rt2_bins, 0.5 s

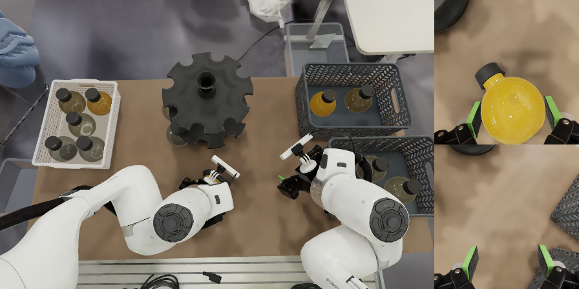R 473 -221 109, 46 18 -87, 60 -78 15, 85. L 424 15 33, 31 -18 -93, -52 -85 -1, 84. Camera 292 -5 862, 32 0 -95, -1 -100 0

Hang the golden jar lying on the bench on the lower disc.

0 128 128 128 128 128 128 1 129 127 127 126 129 128 40
